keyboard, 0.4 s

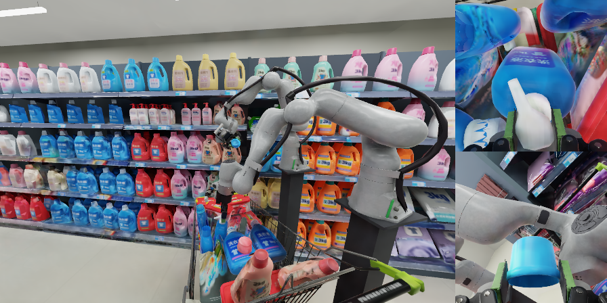R 45 162 926, 23 5 -97, -68 72 -13, 53. L -25 573 788, -10 99 2, -5 -3 100, 36. Camera 1394, 0 23 97, 100 0 0

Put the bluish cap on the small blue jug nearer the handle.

R> a1 f1 x40 L> d1 x1
